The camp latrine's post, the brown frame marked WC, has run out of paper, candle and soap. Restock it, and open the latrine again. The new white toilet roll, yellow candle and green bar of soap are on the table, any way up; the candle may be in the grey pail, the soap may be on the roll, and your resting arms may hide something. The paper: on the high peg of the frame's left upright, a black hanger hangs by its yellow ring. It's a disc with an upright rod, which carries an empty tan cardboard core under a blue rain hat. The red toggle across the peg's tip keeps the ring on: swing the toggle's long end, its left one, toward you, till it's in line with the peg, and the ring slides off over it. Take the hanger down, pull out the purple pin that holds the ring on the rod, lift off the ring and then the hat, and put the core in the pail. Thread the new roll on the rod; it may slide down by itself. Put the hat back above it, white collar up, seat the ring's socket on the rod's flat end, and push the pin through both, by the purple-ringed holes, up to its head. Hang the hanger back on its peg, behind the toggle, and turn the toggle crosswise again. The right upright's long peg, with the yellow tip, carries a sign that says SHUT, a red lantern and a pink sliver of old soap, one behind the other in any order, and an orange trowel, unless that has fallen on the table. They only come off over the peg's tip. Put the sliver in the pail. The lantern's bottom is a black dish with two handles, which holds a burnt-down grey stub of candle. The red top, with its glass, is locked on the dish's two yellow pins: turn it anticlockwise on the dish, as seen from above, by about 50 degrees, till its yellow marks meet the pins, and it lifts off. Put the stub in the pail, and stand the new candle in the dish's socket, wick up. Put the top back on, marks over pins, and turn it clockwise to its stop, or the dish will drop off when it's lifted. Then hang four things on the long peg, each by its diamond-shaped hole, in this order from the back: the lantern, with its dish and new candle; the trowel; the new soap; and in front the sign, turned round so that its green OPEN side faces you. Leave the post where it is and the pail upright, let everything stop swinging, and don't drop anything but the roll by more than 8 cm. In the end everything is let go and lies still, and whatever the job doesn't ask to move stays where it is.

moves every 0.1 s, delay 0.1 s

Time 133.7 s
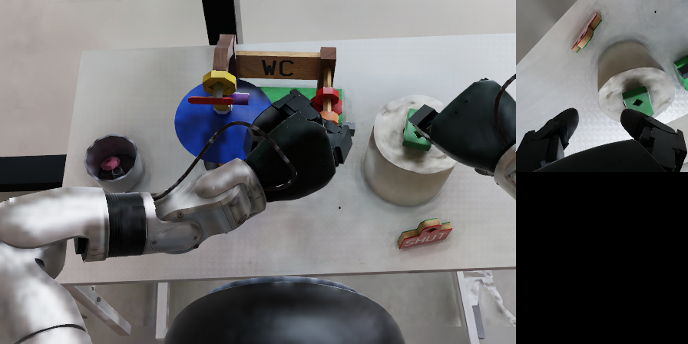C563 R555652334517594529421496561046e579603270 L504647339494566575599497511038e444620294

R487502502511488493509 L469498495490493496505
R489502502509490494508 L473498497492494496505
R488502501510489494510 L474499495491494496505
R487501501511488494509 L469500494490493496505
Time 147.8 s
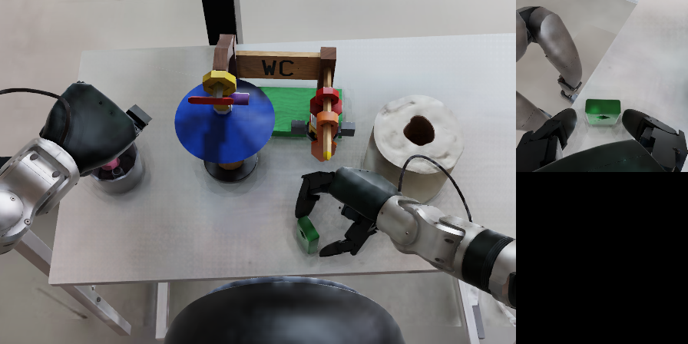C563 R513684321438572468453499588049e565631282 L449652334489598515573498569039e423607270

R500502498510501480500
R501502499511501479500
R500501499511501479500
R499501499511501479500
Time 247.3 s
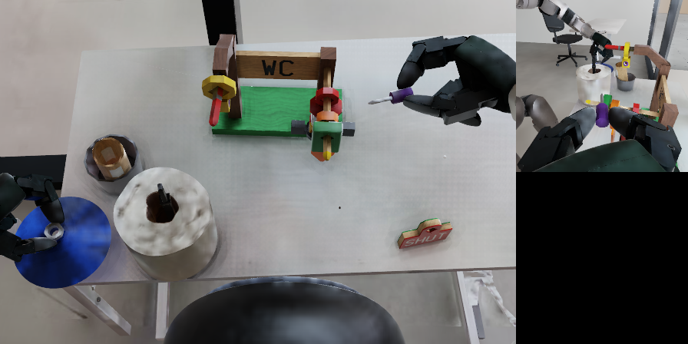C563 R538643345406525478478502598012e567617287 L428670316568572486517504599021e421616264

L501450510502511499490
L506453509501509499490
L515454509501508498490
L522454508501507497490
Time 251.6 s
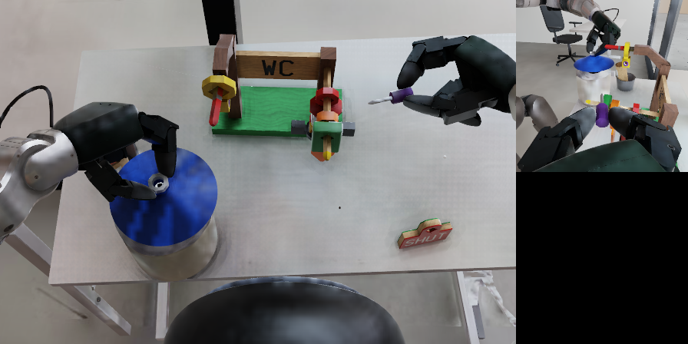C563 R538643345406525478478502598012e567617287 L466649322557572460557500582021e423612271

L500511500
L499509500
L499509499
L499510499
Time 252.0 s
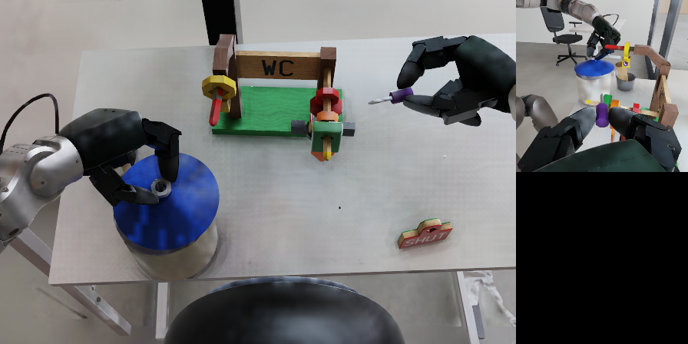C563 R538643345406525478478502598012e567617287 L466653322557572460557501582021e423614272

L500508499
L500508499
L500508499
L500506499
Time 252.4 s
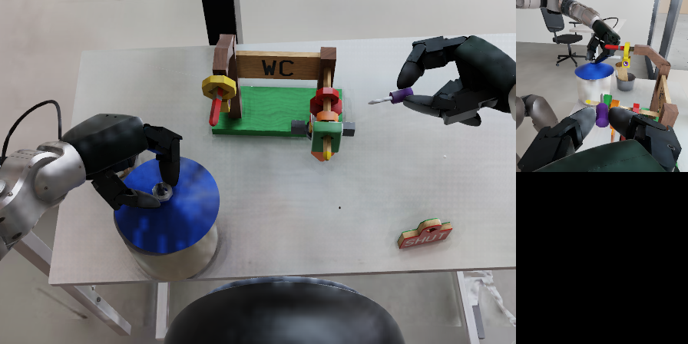C563 R538643345406525478478502598012e567617287 L466655322557572460557500582021e423615272

L500504499
L500502499
hold
hold
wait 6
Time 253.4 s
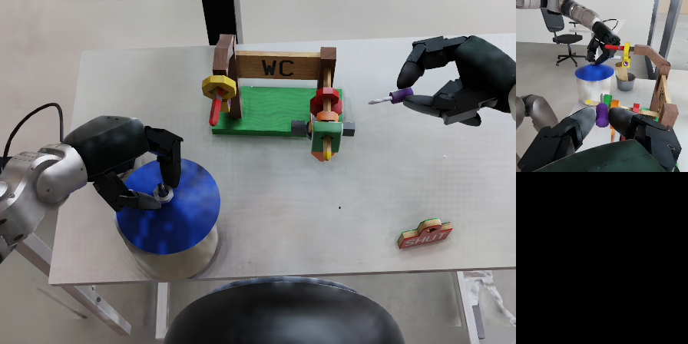C563 R538643345406525478478502598012e567617287 L466656322557572460557500582021e424616272

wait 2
L499501500498500500522
L499501500499500500522
L500501499499500500519
L501498500501500500512
L501493502500500500509
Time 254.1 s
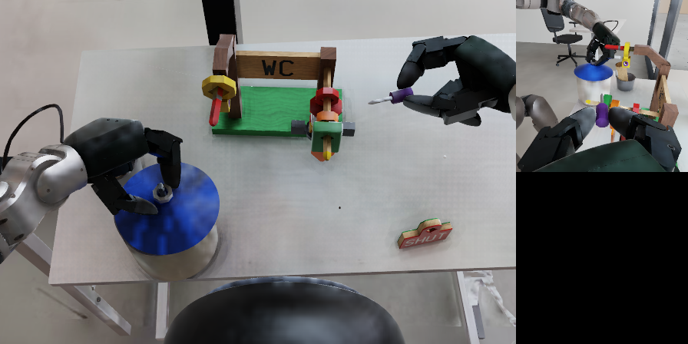C563 R538643345406525478478502598012e567617287 L466657322557572459557502582030e424616272

L502488503501500500507
L502477502502501500506
L502469500504502499506
L504470499509508501506
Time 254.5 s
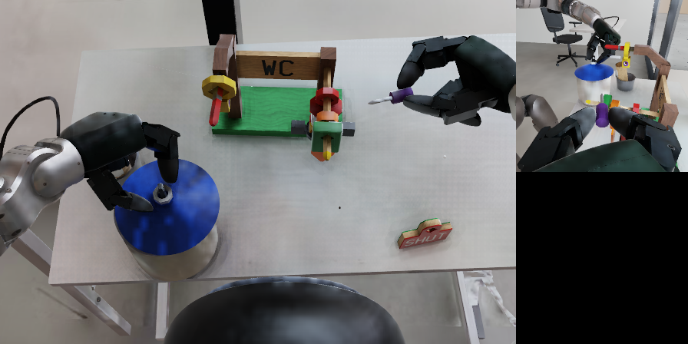C563 R538643345406525478478502598012e567617287 L465653322555573460556503582033e423614272

L506475498513512504506
L507481498516515506509
L506485498517516507508
L508488499518516506511
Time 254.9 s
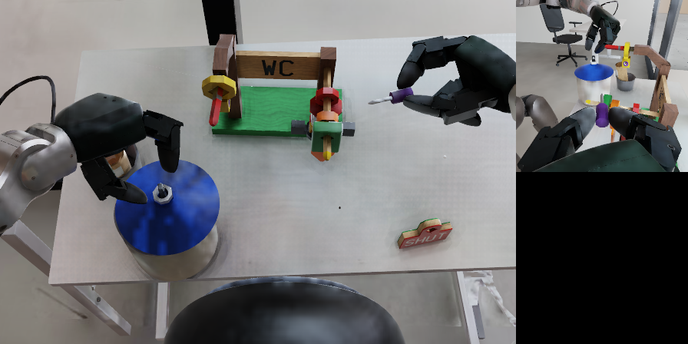C563 R538643345406525478478502598012e567617287 L466646321547580463566495575035e423611271

L509489500518516506510
L511488502517517507512
L512487503517517508510
L514488504516517508511
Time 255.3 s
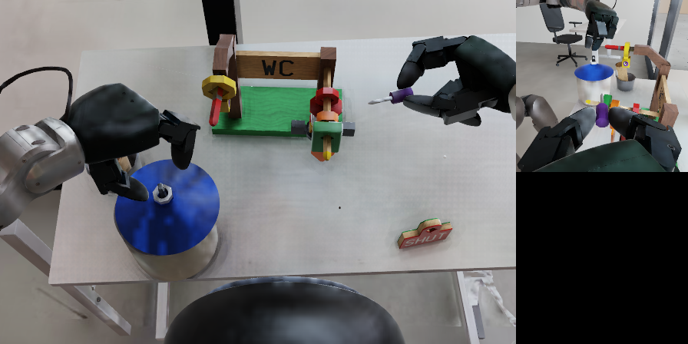C563 R538643345406525478478502598012e567617287 L469643321534590472580488558041e423610272

L515489504516516508510
L518489506515517508511
L518489506515516509510
L517491508514516509510
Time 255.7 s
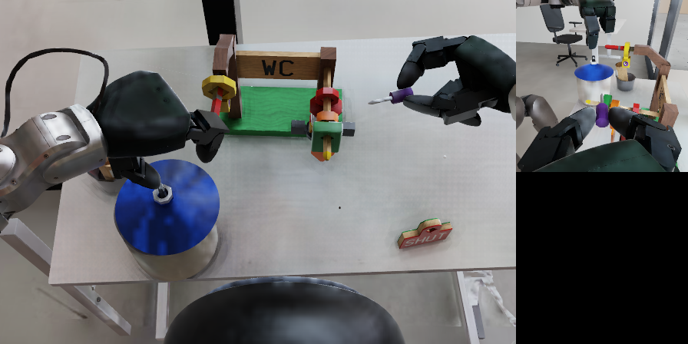C563 R538643345406525478478502598012e567617287 L475640322520596483592488538047e425610276

L513492511514515510509
L512494515515516509507
L509497518515515509506
L507500521515515509506
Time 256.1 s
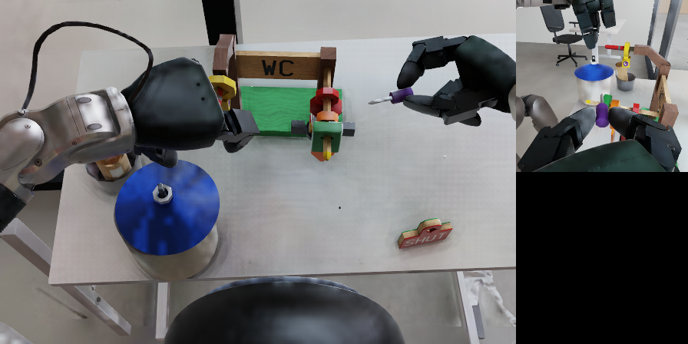C563 R538643345406525478478502598012e567617287 L481638326508600497598493517051e429611282

L506500524515515508505
L505501524513513507505
L502502521510510506505
L501501518507508504505
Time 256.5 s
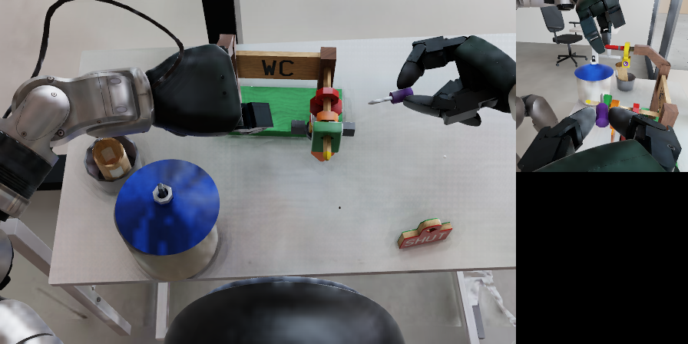C563 R538643345406525478478502598012e567617287 L484638334500599513600500500051e435611288

L501500511504505502505
L501499509502502501505
L501498508502501500505
L503498509501501500505
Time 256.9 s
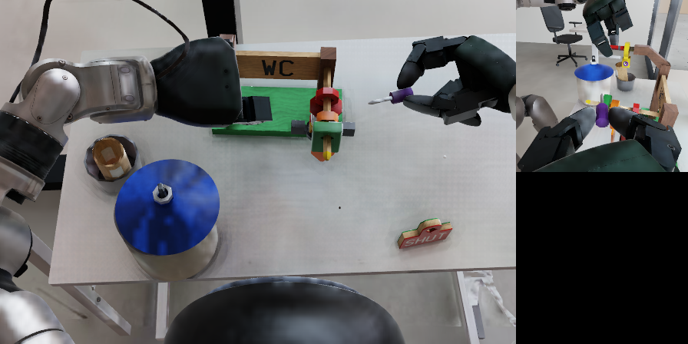C563 R538643345406525478478502598012e567617287 L483640338498598517600503495051e439611291

L502498508501501500505
L502497508501501500505
L502497508501501500505
L503497507501501499505
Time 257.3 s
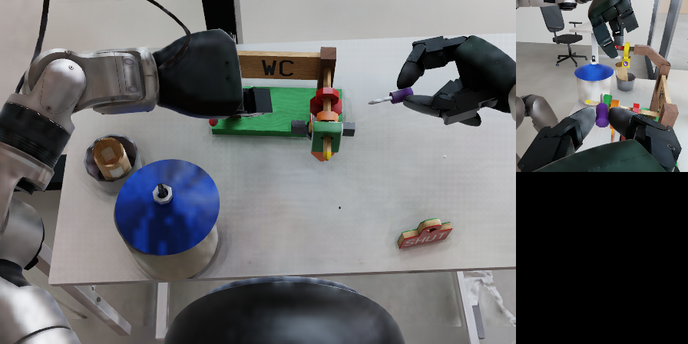C563 R538643345406525478478502598012e567617287 L483640341498598518600503495052e441610293

L502497504501501499505
L502496501501501500505
L503496500501501500505
L504495500501501500505
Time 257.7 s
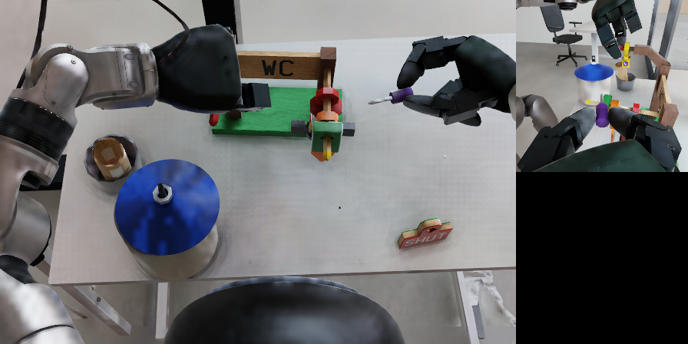C563 R538643345406525478478502598012e567617287 L483641343498598517600503496052e442610294

L504495500501501499505
L503496500501501499505
L503498499500501499505
L502498499500501499505
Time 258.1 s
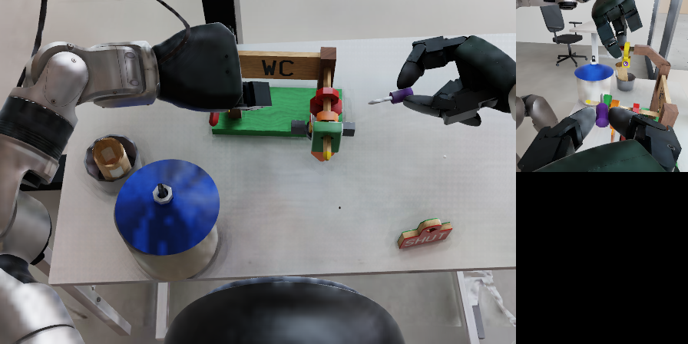C563 R538643345406525478478502598012e567617287 L483640343497598518600503496052e442610294

L502499499500501499505
L501500500500501500505
L501500500500500500505
hold
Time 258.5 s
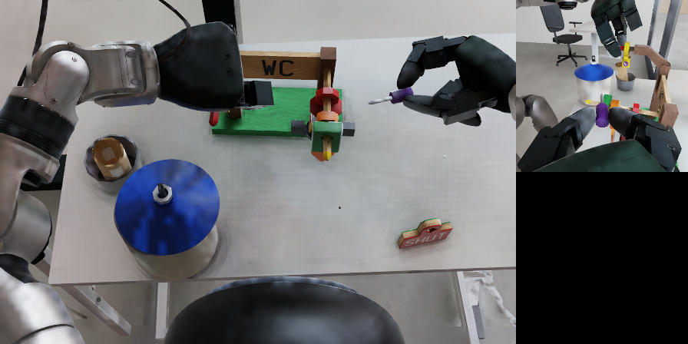C563 R538643345406525478478502598012e567617287 L484639343499598518600502495052e442610294

hold
hold
hold
L499501504
L500501507
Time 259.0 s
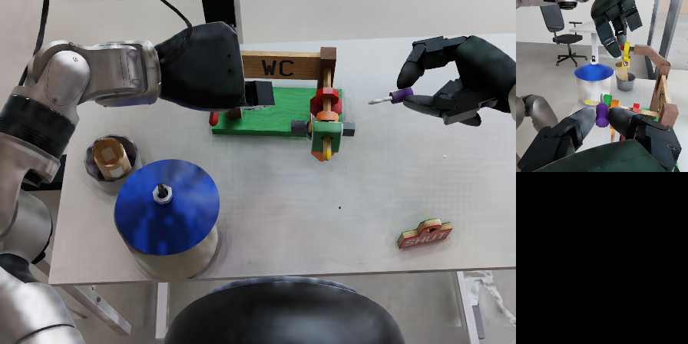C563 R538643345406525478478502598012e567617287 L484639343499598518600502495052e443610294

L499502509500499502500
L497503506500499503500
L497503506
L498502507501499502500
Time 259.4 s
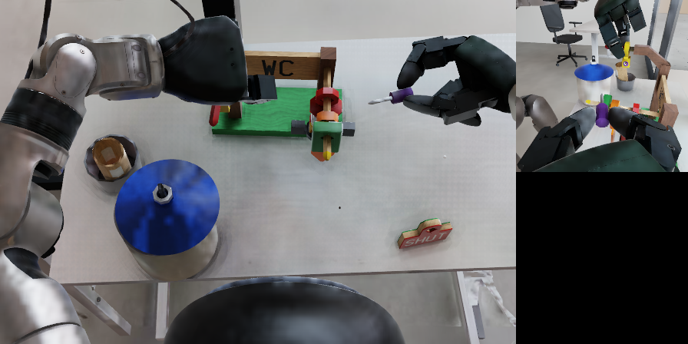C563 R538643345406525478478502598012e567617287 L485640345499598518600502495052e445609295

L498502506
L498502505
L499501504
L499501503
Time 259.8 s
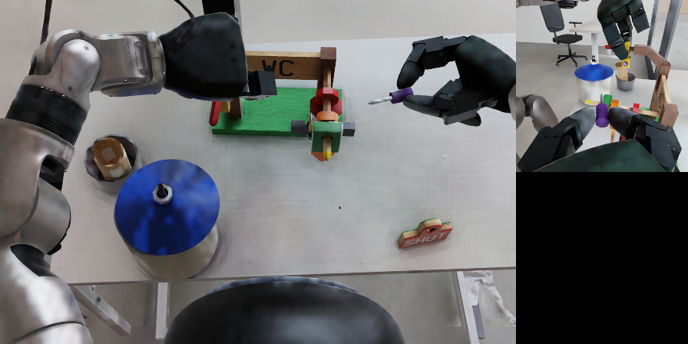C563 R538643345406525478478502598012e567617287 L485640347498598518600502496052e447609296

L499501501
hold
hold
hold
hold
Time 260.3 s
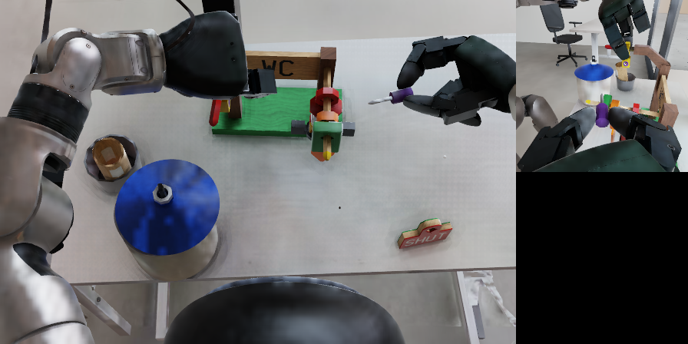C563 R538643345406525478478502598012e567617287 L485640347498598519600503496052e447609296

L499500501500500501460
L500500500500500501460
L500500500500500500460
L500500500500500500467
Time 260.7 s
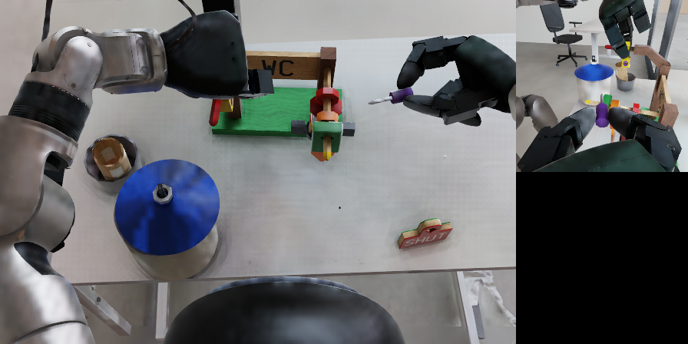C563 R538643345406525478478502598012e567617287 L484640347496598519600504497037e448608297

L500500500500500500467
L500500500500500500467
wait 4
L500497498499501500490
L500494495499502501490
L500495488
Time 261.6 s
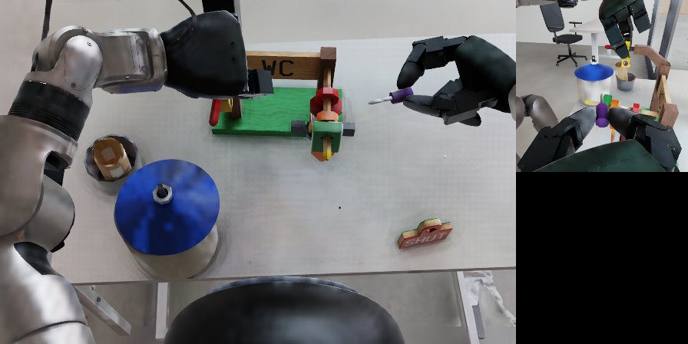C563 R538643345406525478478502598012e567617287 L484640347496598518600505496037e447608296

L500497482
L503497475
L502497472
L501498470
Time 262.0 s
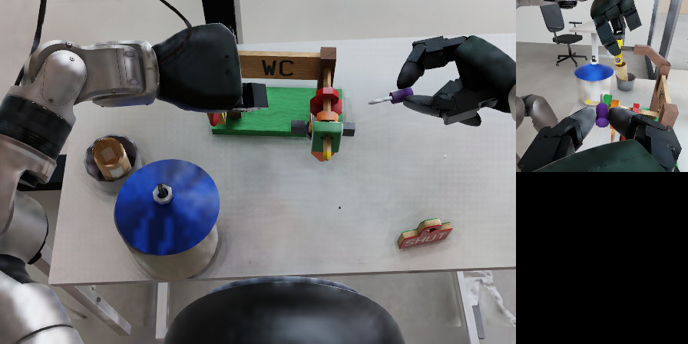C563 R538643345406525478478502598012e567617287 L482639341494598518600506496037e441609293

L501498470
L501498470500499498490
L500498470500497498490
L488494475501493498490
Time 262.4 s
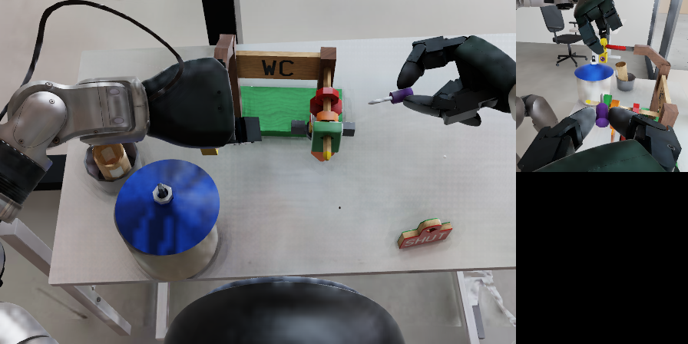C563 R538643345406525478478502598012e567617287 L480640331493598517600507497037e432610286

L479491481501491498490
L480491488501491498490
L485493489501492498490
L487496490500493498490
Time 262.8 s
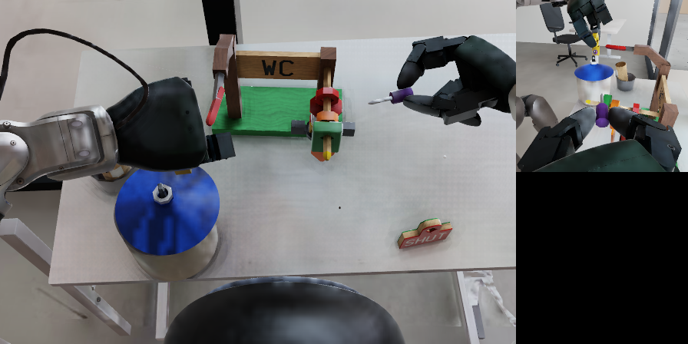C563 R538643345406525478478502598012e567617287 L473638325492598517599507509037e426608277

L487497491500493499490
L490497493500495498490
L492497494501496499490
L495501496500497499490
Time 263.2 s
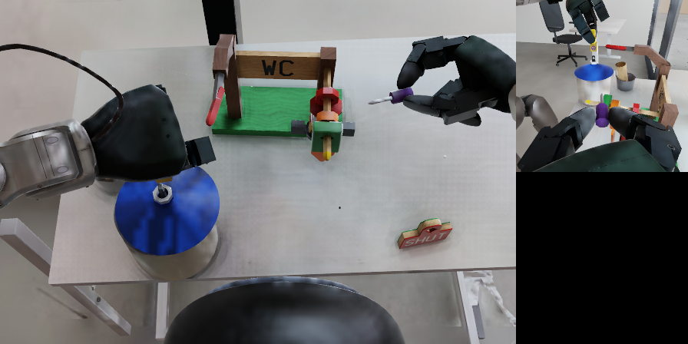C563 R538643345406525478478502598012e567617287 L468637322491598517598507517037e423606271

L498505498
L499508500500498499490
L498509500
L498509500
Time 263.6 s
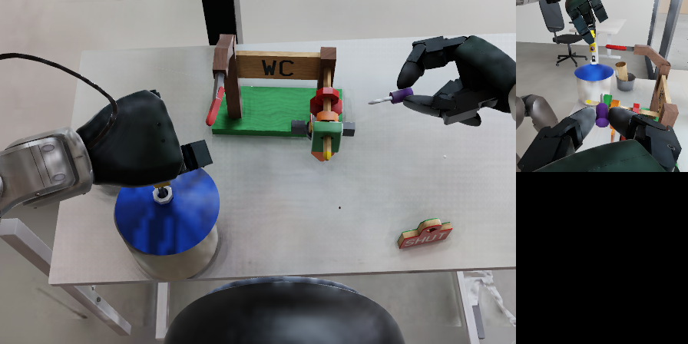C563 R538643345406525478478502598012e567617287 L467638321492598516598505519037e422606269

L498505500
L498503501
L498502500
L498502500
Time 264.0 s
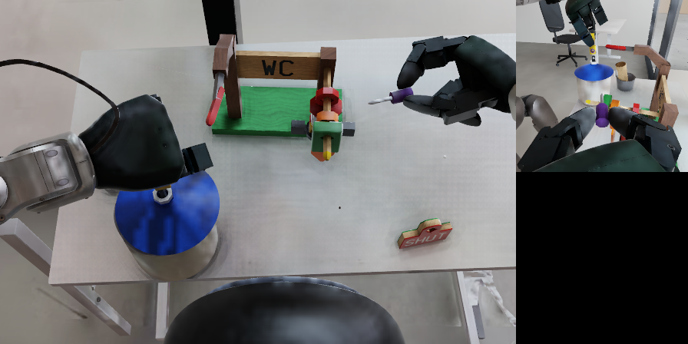C563 R538643345406525478478502598012e567617287 L467640321492598517598505519037e422606269

L498502500
L498502500
L498501500
hold
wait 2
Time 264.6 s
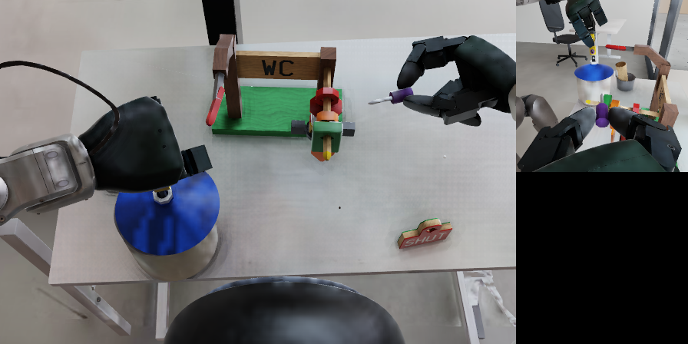C563 R538643345406525478478502598012e567617287 L467640321491598517598505519037e422606269

L500501500499500501490
L500502500499500503490
L500502500498500504490
L501502500498501504490
L501503499498501504490
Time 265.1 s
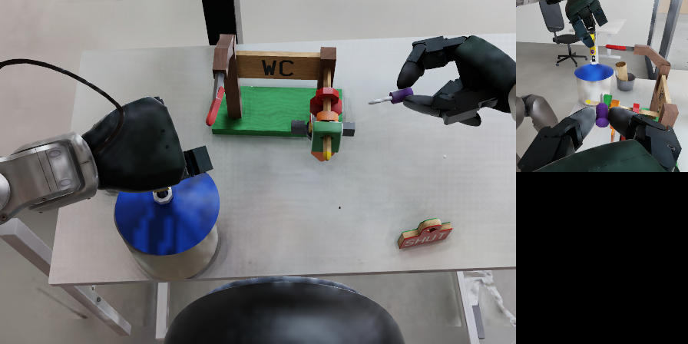C563 R538643345406525478478502598012e567617287 L467640321488598516598509519037e423607270

L500504500499500503490
L500505500
L500505500
L500506500
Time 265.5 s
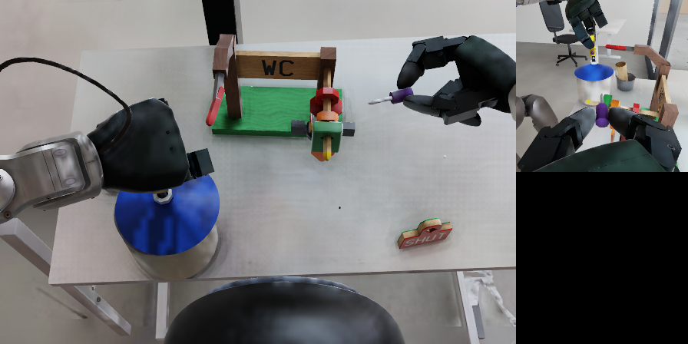C563 R538643345406525478478502598012e567617287 L467641321485598515597512519037e423607270

L501507500
L501507500
L501508500
L500509500
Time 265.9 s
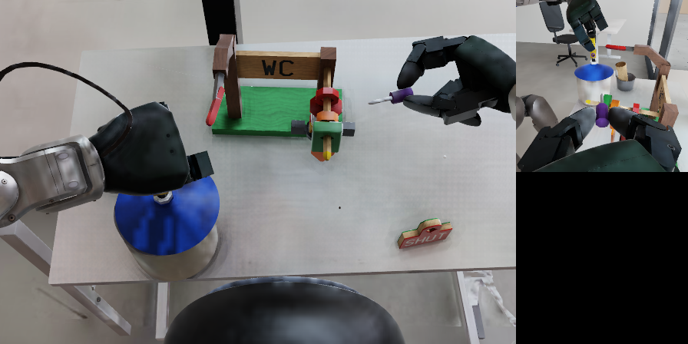C563 R538643345406525478478502598012e567617287 L466643321485598515597512519037e423608270

L500509500
L500506500
L501503500
L500502500
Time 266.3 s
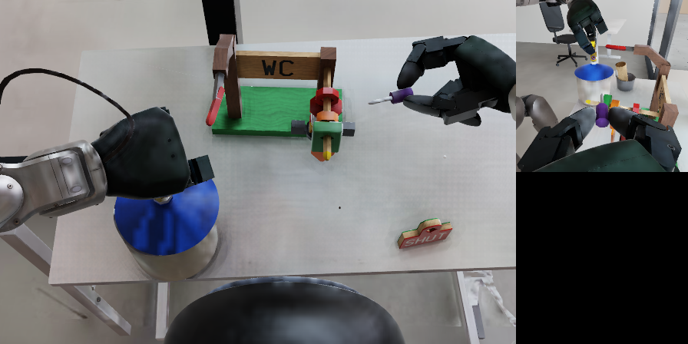C563 R538643345406525478478502598012e567617287 L466645321485598515597512519037e423609270

hold
hold
hold
hold
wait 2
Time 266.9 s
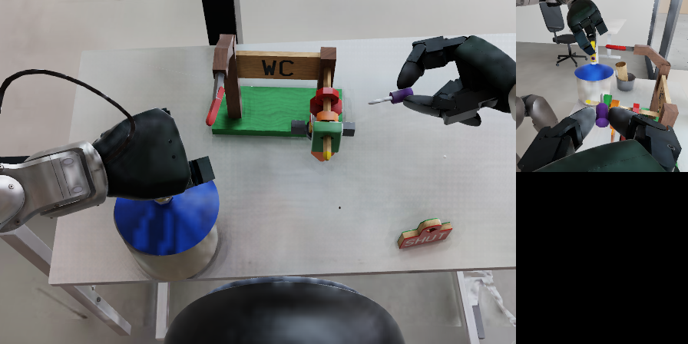C563 R538643345406525478478502598012e567617286 L467646321485598515597512519037e423609271

hold
R487498494
R475496488501500499492
R463496482
R457499481500498498492
R457498482
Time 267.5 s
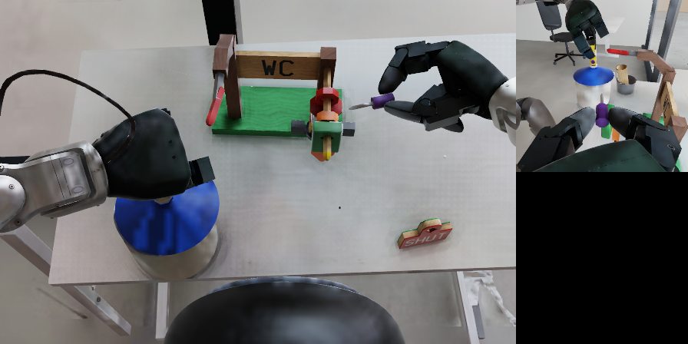C563 R531641342406526480479501598012e571614284 L467646321485598515597512519037e423609271

R458497483501499498492
R460498484
R470498488
R472497488500499499492
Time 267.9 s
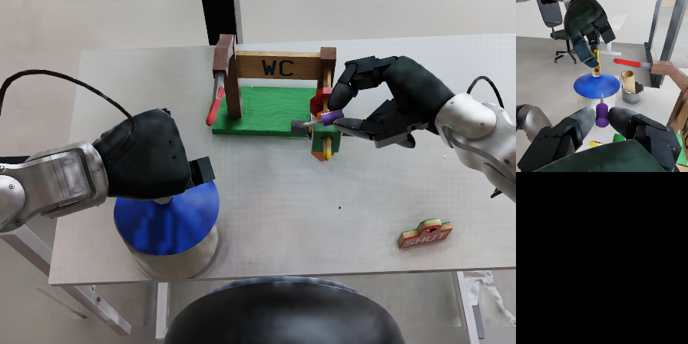C563 R517641337406529479479501598012e571612283 L467646321485598515597512519037e423609271

R470495486
R466496483501499499492
R466498482
R466502484502500499492e491511508
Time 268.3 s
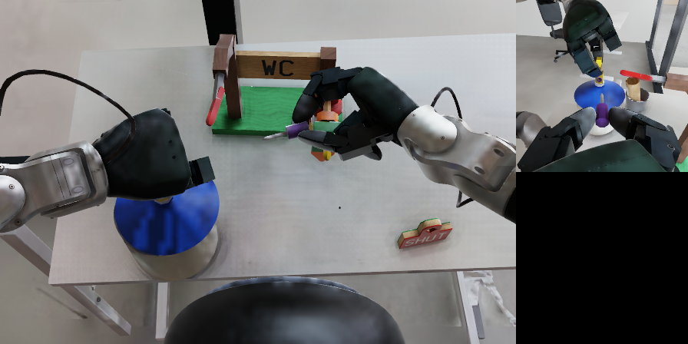C563 R506640332407530479478501598012e569612285 L467646321485598515597512519037e423609271

R467506486502501499492e488514510
R469509490503501499492
R472512494504501498492
R475515495
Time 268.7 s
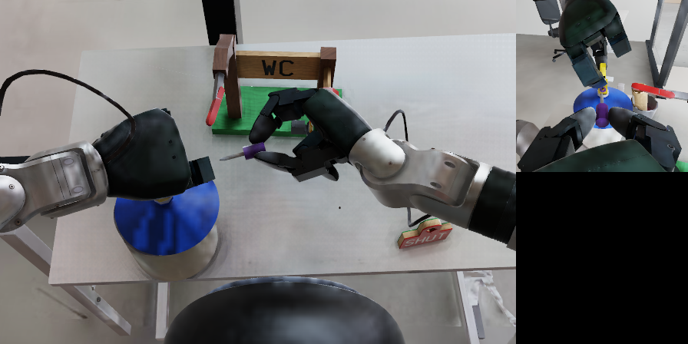C563 R495643328407531480479500598012e565616289 L467646321485598515597512519037e423609271

R478518497502500500492
R488512499
R489511500501500502492
R489510500501499503492
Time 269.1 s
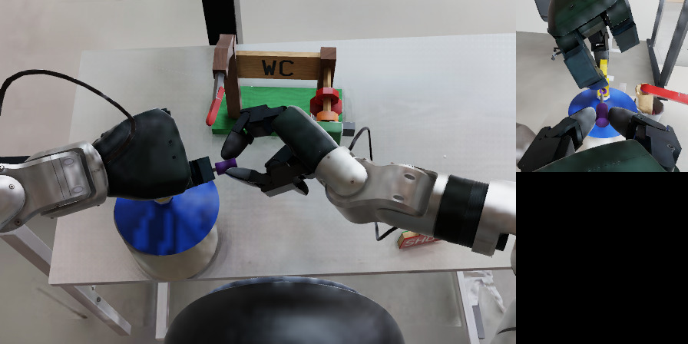C563 R488648326407531480479500598012e560621291 L467646321485598515597512519037e423609271

R488511499500499503492
R491509500500499504492
R492508499500498504492
R493507499500498504492
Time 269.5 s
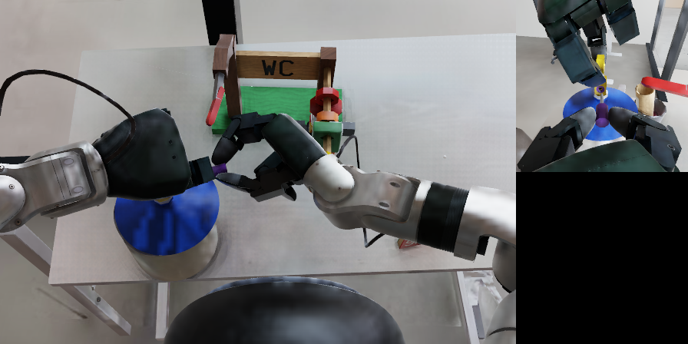C563 R484652327406528479479500598012e557624292 L467646321485598515597512519037e423609271

R494505499500499503492
R493503498
R492500497
R491500496
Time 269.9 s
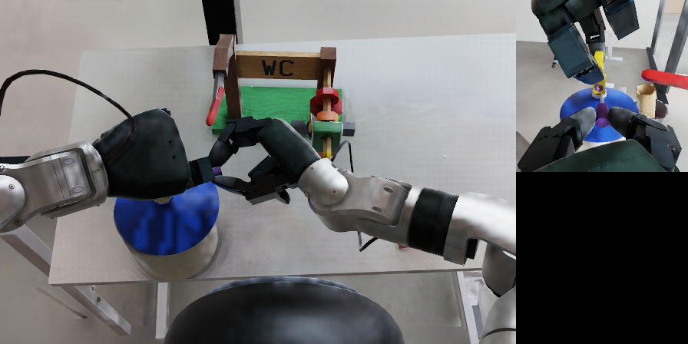C563 R483654327406525479478500598012e555626292 L467646321485598515597512519037e423609271

R493499497
R495499497
R497499498
R497498498
